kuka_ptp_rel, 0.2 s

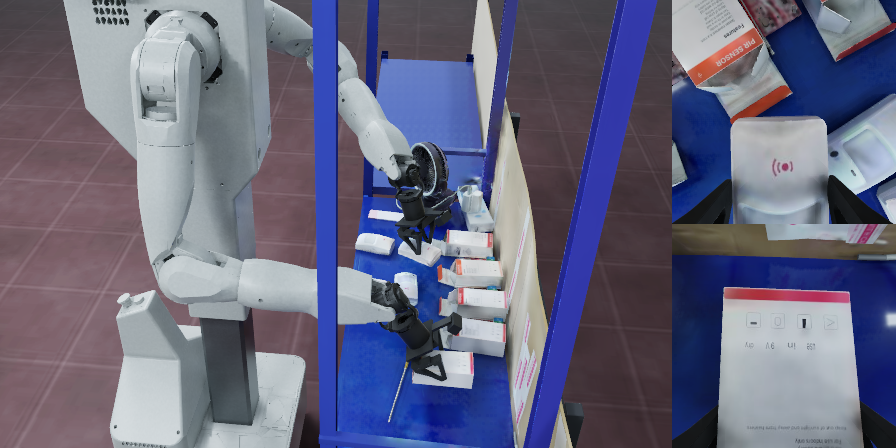R joints 2 -17 4 86 -17 -47 -3, 582 -325 97, 59 -2 -80, 1 -100 3, 69. L joints 43 42 -82 -91 82 42 -29, 533 116 106, 30 -16 -94, -51 -86 -1, 58. Torso joints -151. Base. Head 0 64. Camera 487 -1561 1314, -9 82 -56, 99 11 0

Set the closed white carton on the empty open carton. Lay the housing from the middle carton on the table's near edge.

R: PTP_REL {A1 -2.60, A2 3.99, A3 1.97, A4 -0.40, A5 -2.40, A6 -0.85, A7 -6.27}
R: GRIP(66.3)
L: PTP_REL {A1 -5.57, A2 3.25, A3 0.39, A4 -7.60, A5 6.60, A6 -5.21, A7 -10.98}
L: GRIP(17.5)
